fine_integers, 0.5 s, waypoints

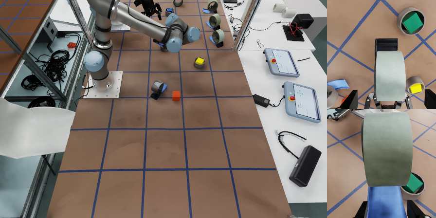R 451 -145 174, -47 58 -67, 73 68 9, 54. L 376 -84 287, 33 -24 -91, 73 68 9, 88. Camera 430 -1154 989, -1 50 -86, 100 0 -1
45064,-14527,17416,-8944,-21789,-5118,5406,37629,-8376,28679,11101,24899,-1144,8840

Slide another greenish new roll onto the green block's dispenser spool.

45070,-14545,17413,-8946,-21788,-5122,1425,37336,-8135,30011,11086,24845,-1138,8811
